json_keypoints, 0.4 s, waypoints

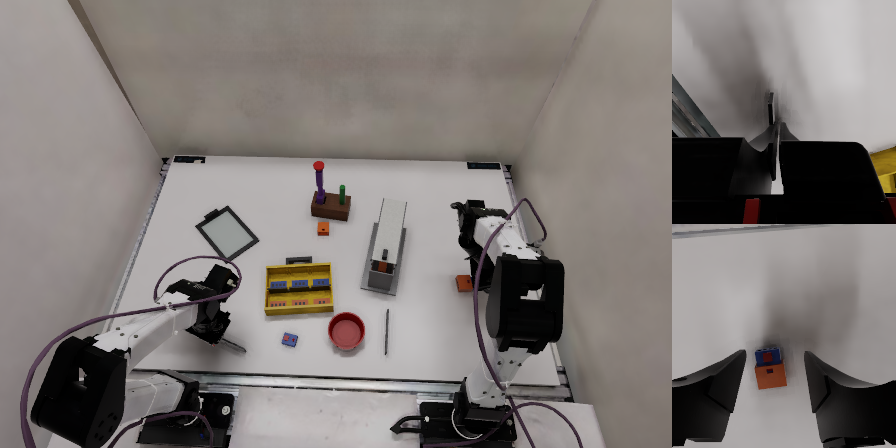R 324 -399 74, -6 -63 -77, -100 9 0, 60. L 164 279 28, 12 34 -93, 93 -36 -1, 3. Camera -127 -36 968, 56 3 -83, 4 -100 -1
{"right": {"points": [331.3, -323.5, 166.5, 364.2, -402.8, 73.5, 284.4, -395.6, 73.7]}, "left": {"points": [150.4, 238.1, 140.2, 175.4, 275.2, 28.3, 153.5, 283.5, 28.6]}}

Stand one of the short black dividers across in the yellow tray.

{"right": {"points": [332.2, -323.1, 166.6, 364.7, -402.8, 73.6, 284.1, -395.0, 74.1]}, "left": {"points": [182.4, 203.3, 192.8, 217.9, 229.8, 80.9, 200.8, 240.1, 79.7]}}
